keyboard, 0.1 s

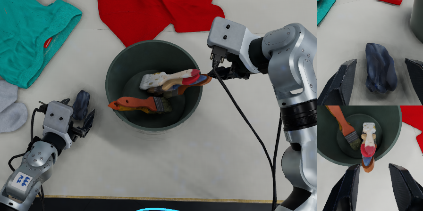R 120 647 284, -56 81 15, 29 2 96, 34. L -163 813 248, 34 45 82, 92 0 -38, 61. Camera 842, 2 95 30, 100 -2 0

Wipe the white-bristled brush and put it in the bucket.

L> a4 r15 s8
